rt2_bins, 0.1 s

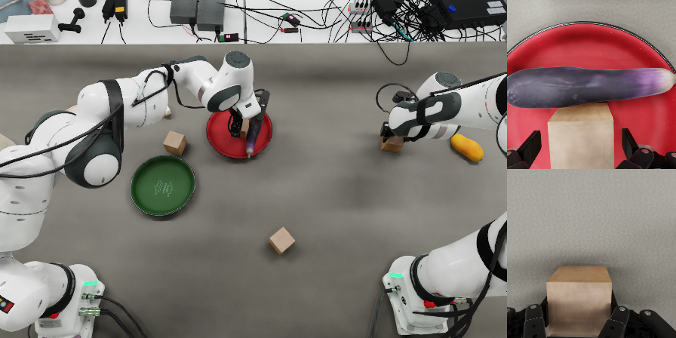R 487 -557 35, 0 0 -100, -22 -98 0, 60. L 553 12 41, 0 0 -100, -97 26 0, 89. Camera -55 -1 1053, 39 -3 -92, -3 -100 2

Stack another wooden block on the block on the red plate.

0 128 128 129 128 128 128 132 128 129 134 128 128 128 0
